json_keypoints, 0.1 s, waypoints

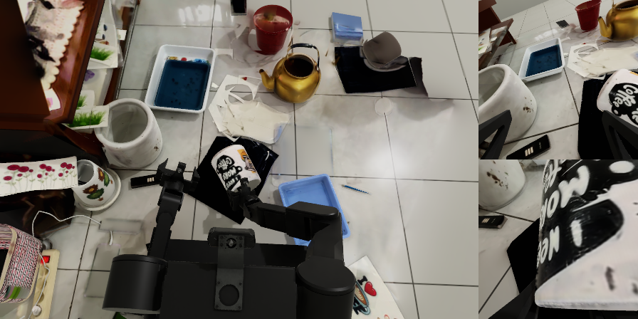R 434 22 86, 65 54 -53, 45 -84 -30, 46. L 444 210 300, 93 -4 -36, -15 -95 -29, 99. Camera -50 -24 1438, 42 2 -91, 4 -100 0
{"right": {"points": [355.8, -42.6, 149.6, 419.4, 49.5, 95.2, 448.9, -5.7, 75.8]}, "left": {"points": [331.9, 214.9, 342.9, 434.9, 153.6, 283.0, 453.1, 266.3, 317.5]}}

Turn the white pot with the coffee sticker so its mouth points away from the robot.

{"right": {"points": [362.9, -27.6, 143.2, 425.0, 65.5, 88.6, 455.0, 10.0, 68.3]}}
